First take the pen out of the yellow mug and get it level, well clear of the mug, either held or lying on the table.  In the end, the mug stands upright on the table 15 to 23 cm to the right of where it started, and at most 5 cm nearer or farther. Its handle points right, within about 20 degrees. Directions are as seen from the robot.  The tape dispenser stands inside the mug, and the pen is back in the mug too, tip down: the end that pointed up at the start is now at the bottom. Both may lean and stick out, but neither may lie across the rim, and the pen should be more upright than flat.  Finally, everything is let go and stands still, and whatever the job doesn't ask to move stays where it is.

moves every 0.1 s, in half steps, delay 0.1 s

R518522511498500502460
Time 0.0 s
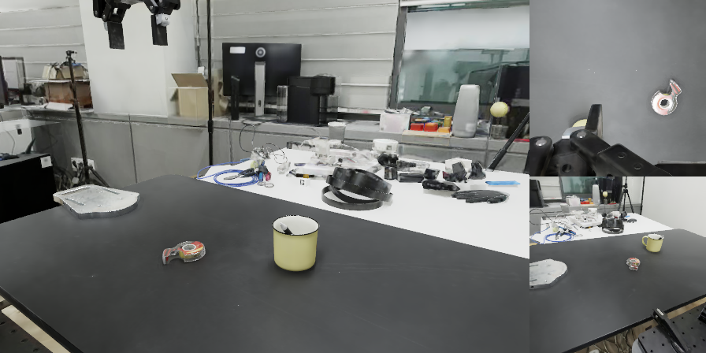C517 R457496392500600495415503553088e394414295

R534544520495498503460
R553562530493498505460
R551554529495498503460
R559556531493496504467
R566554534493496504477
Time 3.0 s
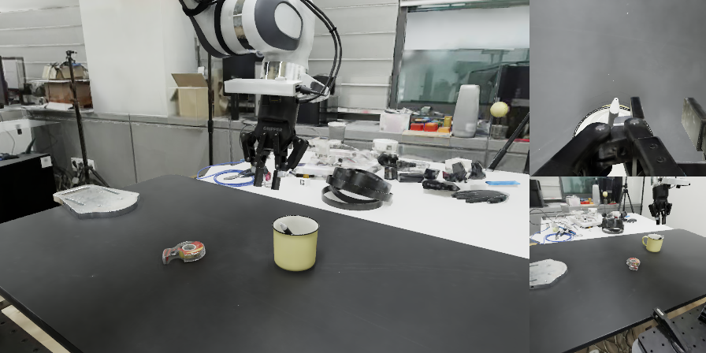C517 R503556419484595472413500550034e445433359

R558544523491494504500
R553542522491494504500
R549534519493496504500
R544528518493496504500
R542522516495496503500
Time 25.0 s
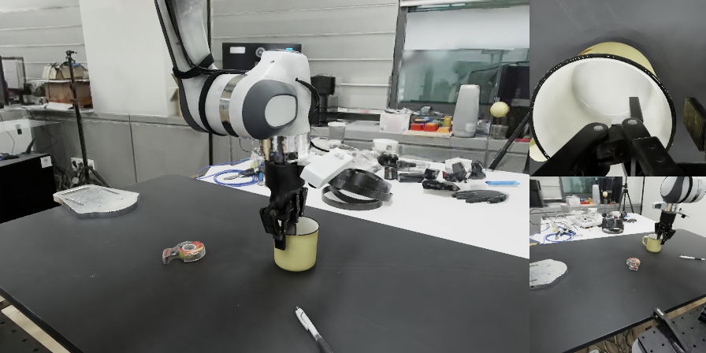C517 R512583417504600506446507416036e457436351

R495498497
R495500497
R497500496
hold
hold
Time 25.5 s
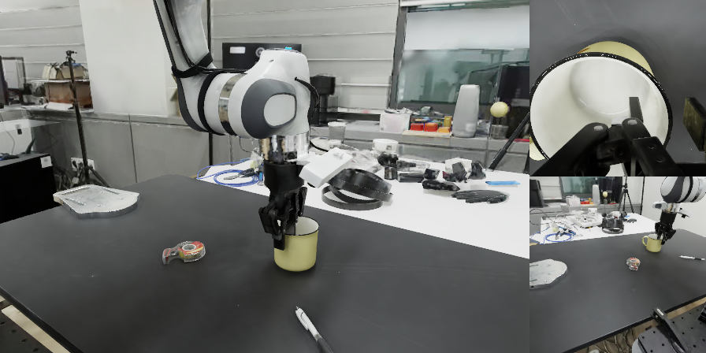C517 R512583416503600506446507416036e457436351

hold
hold
R500500500500500500464
R500502500500500500464
R500500500500500500467
R500500500500500500476
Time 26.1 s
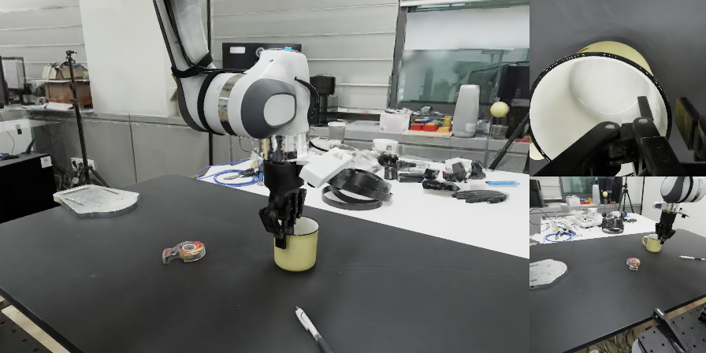C517 R512583416503600506446507416015e457436351

R500500500500500500485
R500502500500500500494
R500500500
hold
R506484499500512500500
R510470498500524500497
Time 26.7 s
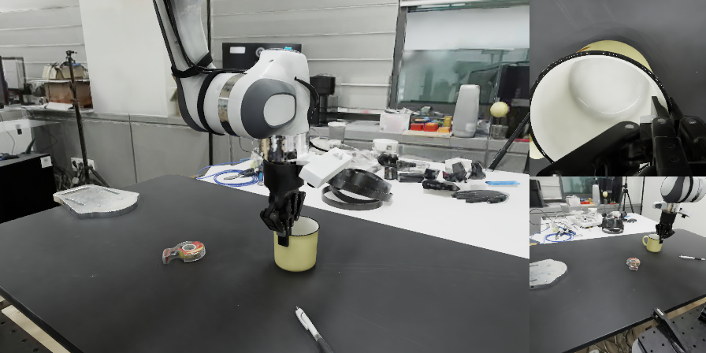C517 R512583416503600506445507417004e457436351

R514466497500538500497
R520462496500548498497
R520464498500554498497
R519468502502556500497
R518474507502556500497
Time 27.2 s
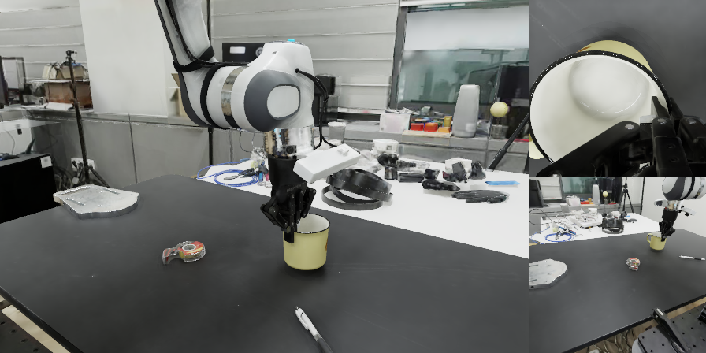C517 R515580414505600504424507435004e455434351

R520478508502556500497
R524480509500556500497
R529482513502556502497
R532484516502558502497
R534486518502558500497
